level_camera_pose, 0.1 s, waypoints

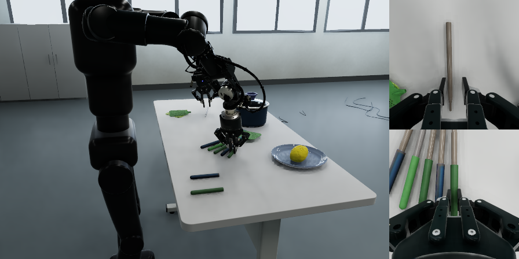R 146 492 1114, 13 95 28, 90 0 -43, 13. L 65 462 1636, 16 98 10, 98 -15 -13, 27. Camera 509, 0 35 94, 100 0 0
R536623528513595528590500457013 L516615659516598510598485487027

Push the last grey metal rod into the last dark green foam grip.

R537623528514595527590500457000 L516617659516598509598485487028
